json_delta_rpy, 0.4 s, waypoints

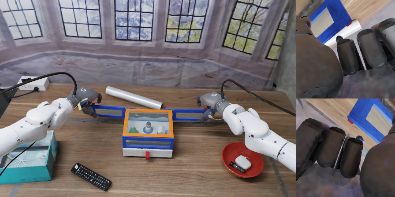R 703 -226 132, 27 -1 -96, -96 3 -27, 59, tips -56 -126 238, -53 -201 238, -17 -140 136, 2 -141 135, 18 -144 125. L 718 234 131, 27 -1 -96, 96 -3 27, 54, tips -66 133 230, -64 197 229, -28 144 137, -6 148 132, 11 151 128. Camera -40 31 918, 72 -2 -69, 0 -100 3

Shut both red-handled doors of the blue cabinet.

{"right": {"position": {"x": -37.4, "y": 2.3, "z": -13.2}, "rotation": {"roll": 0.1, "pitch": 0.3, "yaw": 0.0}, "grip": 0.62}, "left": {"position": {"x": -39.2, "y": 0.1, "z": -13.3}, "rotation": {"roll": -0.4, "pitch": 0.7, "yaw": 0.1}, "grip": 0.58, "thumb": {"thumb_x": 0.3, "thumb_y": 0.7, "thumb_z": 0.0}, "index": {"index_x": 0.4, "index_y": -0.9, "index_z": -0.1}, "middle": {"middle_x": 0.0, "middle_y": -0.1, "middle_z": 0.2}, "little": {"little_x": 0.0, "little_y": 0.1, "little_z": -0.1}}}
